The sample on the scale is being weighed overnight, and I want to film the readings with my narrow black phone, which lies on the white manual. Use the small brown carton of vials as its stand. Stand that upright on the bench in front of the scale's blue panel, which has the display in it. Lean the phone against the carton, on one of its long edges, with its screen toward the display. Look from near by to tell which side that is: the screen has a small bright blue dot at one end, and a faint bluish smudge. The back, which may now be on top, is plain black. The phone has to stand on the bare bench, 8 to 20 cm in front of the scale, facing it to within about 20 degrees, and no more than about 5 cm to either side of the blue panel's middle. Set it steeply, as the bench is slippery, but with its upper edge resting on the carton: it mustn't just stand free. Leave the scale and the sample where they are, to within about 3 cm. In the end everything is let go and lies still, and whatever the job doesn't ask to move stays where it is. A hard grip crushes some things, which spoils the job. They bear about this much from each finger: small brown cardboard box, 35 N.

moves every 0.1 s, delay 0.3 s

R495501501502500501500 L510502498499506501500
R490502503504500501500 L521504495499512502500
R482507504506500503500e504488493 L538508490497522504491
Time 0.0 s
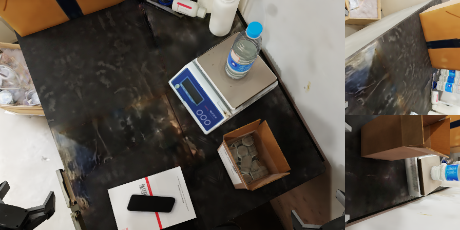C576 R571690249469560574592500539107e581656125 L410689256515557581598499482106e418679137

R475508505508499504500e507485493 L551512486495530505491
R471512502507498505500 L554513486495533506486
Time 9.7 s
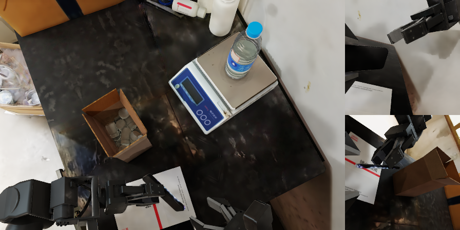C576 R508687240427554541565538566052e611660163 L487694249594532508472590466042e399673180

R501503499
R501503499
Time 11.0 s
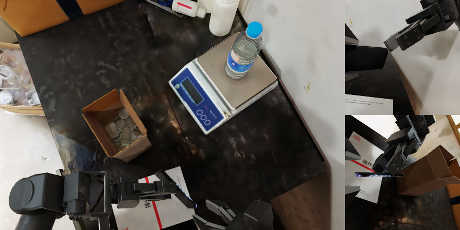C576 R508689240427555540565538565039e610660163 L492694251596529506474593473042e404676183

R487507508500499501494
R493503505501500501486
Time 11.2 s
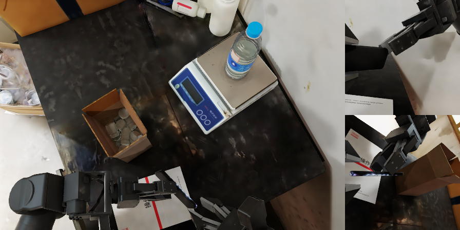C576 R506692242427555541565538565031e608663166 L492694251596529506474593473042e404676183

R497500502500500500489
R499499501500500500481e503498505
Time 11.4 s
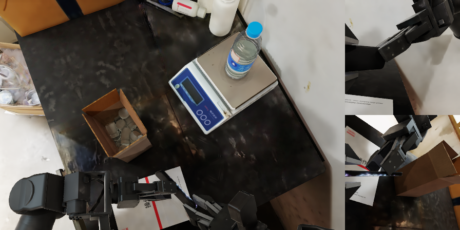C576 R502694243427555541565538566025e605667168 L493694251596529506474593473042e404676183

R499499502501500500486e504497504
R500500500500500500494 L499500500500500500518
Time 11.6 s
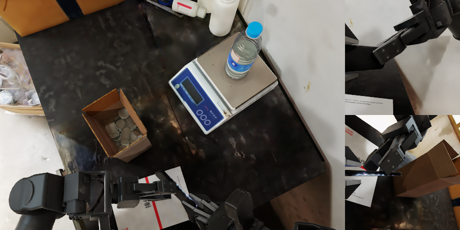C576 R501694244427555541565538566017e605668169 L493694251595529506474593473042e404676183

R500500500500500500495 L499499499500500500518
R500499501500500500495 L492496494500500500514
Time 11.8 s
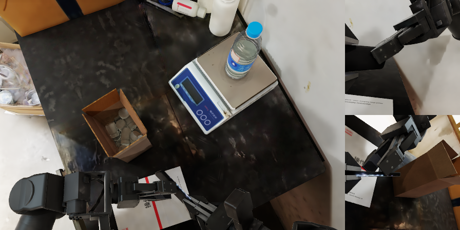C576 R501694244427555541565538566006e605668170 L492694251595529506473592473042e404676183

R500499501500500500495 L484494490
R500501510503501497495 L466490486
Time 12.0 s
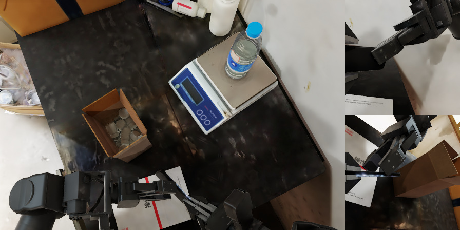C576 R501694244427555541565538566006e605667170 L493694251596529506474593473050e403676183

R501504518506502494495 L454486483
R498509531510504489495 L447486486
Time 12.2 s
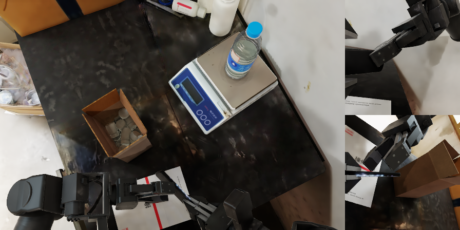C576 R501694244427555541565538566006e605668171 L491692249596528506474593473058e402675182

R495513541514506484495 L447486488
R487513543516506483495 L458490492
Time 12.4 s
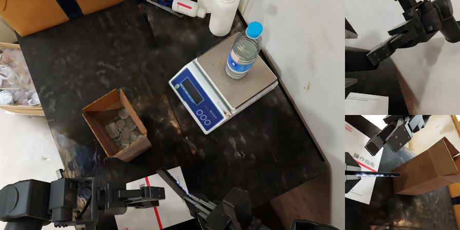C576 R501695247429556543567534566006e604669172 L484689246596528506474593473058e397672179

R481513540516505483495 L470495495
R474515534515505483495 L485498496
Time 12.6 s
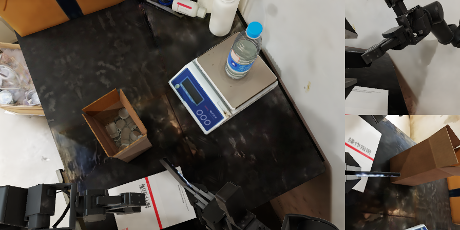C576 R502698254438559551573521565006e601672177 L473685243596528506474593473058e390667175

R470515531515505483495 L494501499
R473512519510503487496
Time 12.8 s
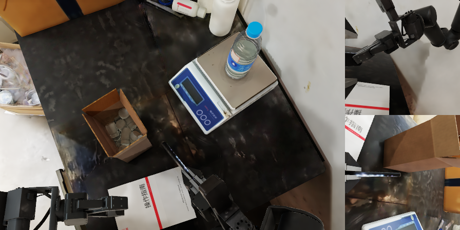C576 R500701264449560562578503563006e595676184 L466683241596529506474593473058e386663173

R479508512507501491495
R489503507504500496495
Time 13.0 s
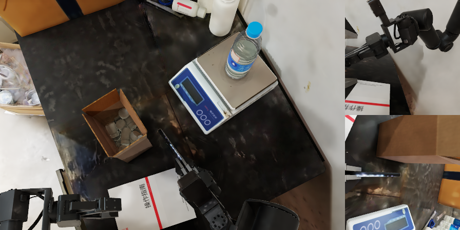C576 R495705271460558571580485558006e587680190 L463683241596529506474593473058e385661172

R495501501
R500499500
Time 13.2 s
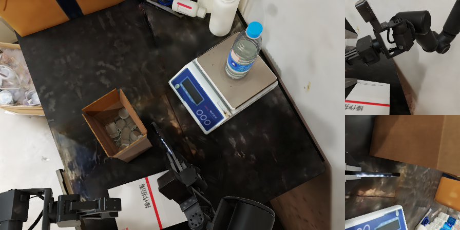C576 R491707274466556576580475555006e580682194 L463683241596529506474593473058e385661172

hold
hold
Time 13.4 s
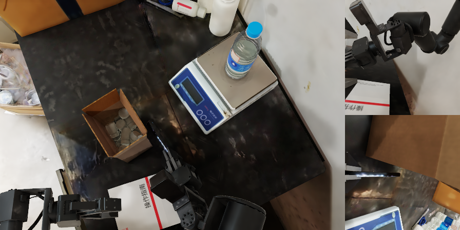C576 R489708275467555577579472554006e578683196 L463683241596529506474593473058e385661172

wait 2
R496502501
R493504502
R487508504
R484509505
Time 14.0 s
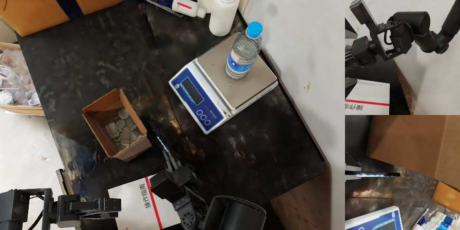C576 R489708275467555577579472554006e578683196 L463683241595529506474593473058e385661172

R485510504
R488510503
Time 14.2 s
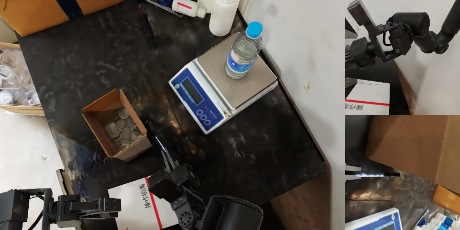C576 R487709276467555577579472554006e577683197 L463683241595529506474593473058e385661172

R494508502
R497506500
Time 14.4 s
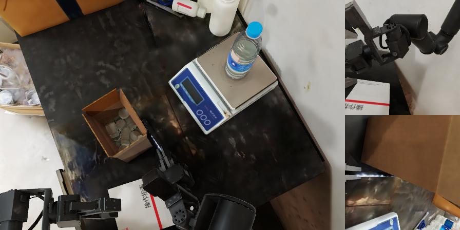C576 R484711277467555577579472554006e574684197 L463683241595529506474592473058e385661172

R499503500
hold
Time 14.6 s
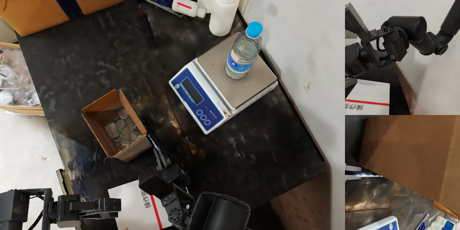C576 R482713277467555577579472554006e573684198 L463683241595529506474592473058e385661172

hold
hold
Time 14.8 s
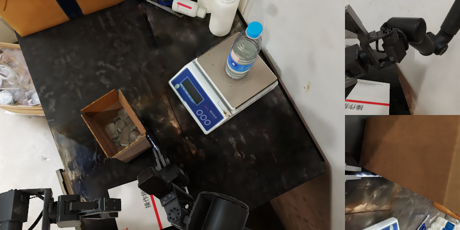C576 R481713277467555577579472554006e573684198 L463683241595529506474592473058e385661172

R500501500500500499514
R500501500500500499508
R500500499500500500515
R501500500500501500509
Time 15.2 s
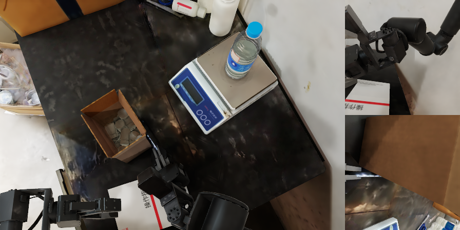C576 R481713277467555577579472554006e573684198 L463683241595529506474592473058e385661172

R502497495499501501507
R504494491498500502500
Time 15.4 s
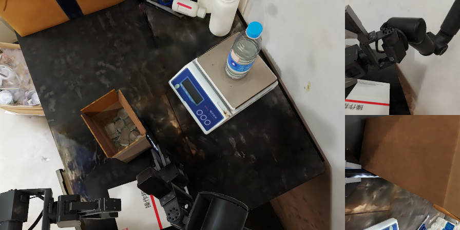C576 R481713277467555577579472554015e572684198 L463683241595529506474592473058e385661172

R507488484497500504500
R511484478497500505500
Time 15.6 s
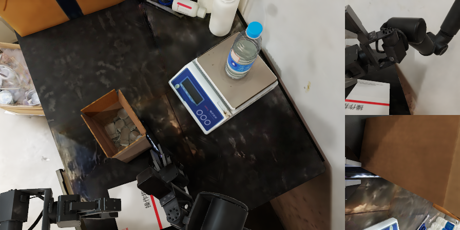C576 R481713277467555577579472554022e573684197 L463683241595529506474592473058e385661172

R518480478496501507512
R525478480495501507512
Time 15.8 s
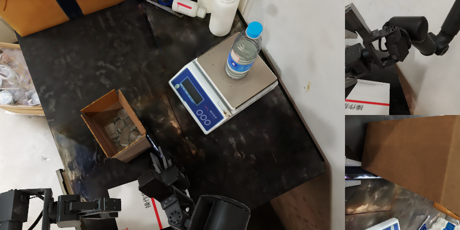C576 R482712274466555576580474555023e574684196 L463683241595529506474592473058e385661172

R535474489496501506526
R540473494497500506520
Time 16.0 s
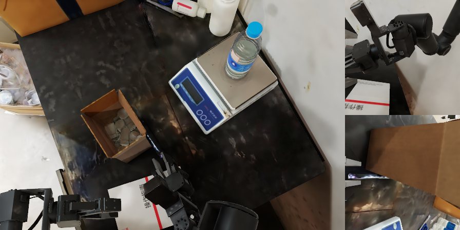C576 R485707269462556574581481556026e578684191 L463683241595529506474592473058e385661172

R535478499498501504520
R527485500498501502511
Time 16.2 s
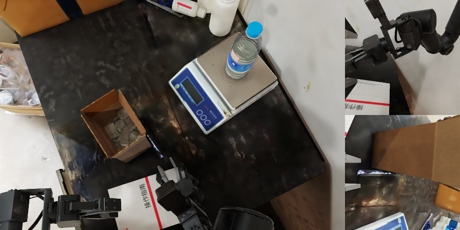C576 R490703266460557572581486556036e582683188 L463683241595529506474592473058e385661172

R513493500499501501506
R506498502
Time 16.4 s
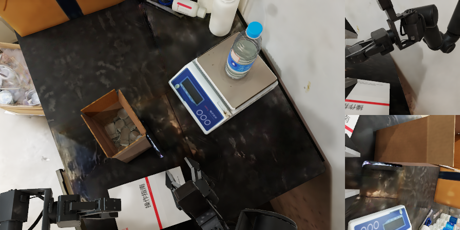C576 R497698265458557570582490557052e587680185 L463683241595529506474592473058e385661172

hold
hold
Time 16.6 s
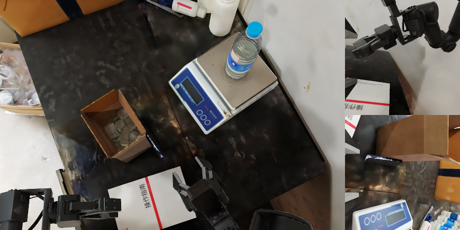C576 R501696265457557570582492557059e590679184 L463683241595529506474592473058e385661172

hold
hold
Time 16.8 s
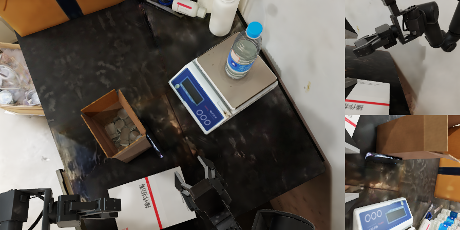C576 R502696265458557570582492556060e590679184 L463683241595529506474592473058e385661172

hold
hold
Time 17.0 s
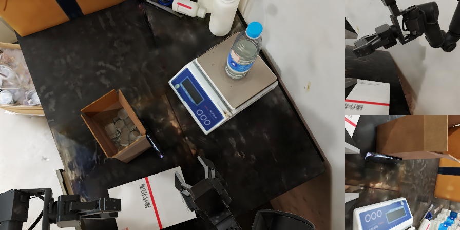C576 R502696265458557570582492556060e590679184 L463683241595529506474592473058e385661172

hold
hold
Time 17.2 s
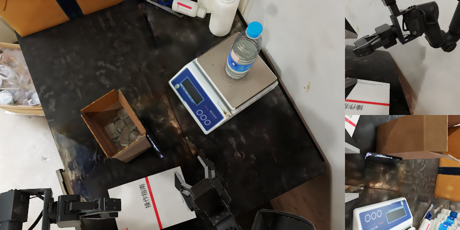C576 R502696265458557570582492556060e590679184 L463683241595529506474592473058e385661172

hold
hold
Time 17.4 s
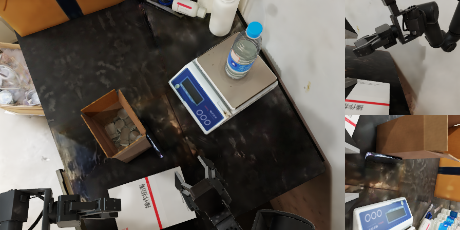C576 R502696266458557570582492556060e590679184 L463683241595529506474592473058e385661172

hold
hold
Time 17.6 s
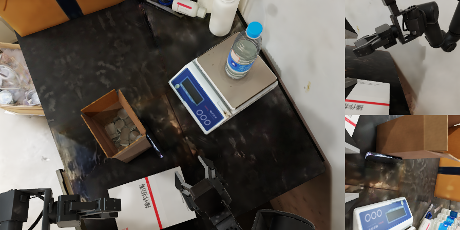C576 R502696266458557570582492556060e590679184 L463683241595529506474592473058e385661172

hold
hold
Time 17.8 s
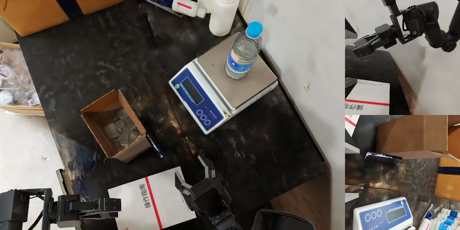C576 R502696266458557570582492556060e590679184 L463683241595529506474592473058e385661172

done
